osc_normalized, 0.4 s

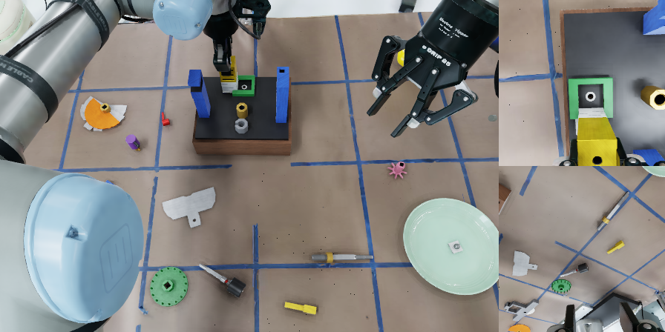R 455 -202 351, -35 43 -84, -80 -60 2, 43. L 734 52 152, 0 0 -100, -100 5 0, 33. Camera 177 -28 802, 42 4 -91, -1 -100 -5

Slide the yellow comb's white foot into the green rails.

[0.000, 0.000, 0.000, 0.000, 0.000, 0.000, 0.03, -0.003, -0.054, -0.001, 0.000, 0.000, 0.000, 0.55]
